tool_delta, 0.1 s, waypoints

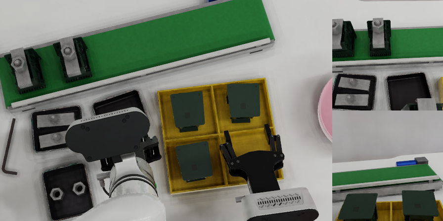R 137 895 176, -14 46 88, 99 -1 16, 61. L -59 832 152, -10 88 47, 98 0 21, 50. Camera 950, 0 97 24, 100 0 0

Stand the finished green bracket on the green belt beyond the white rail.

R500500500500500501501 L543506523500499499494
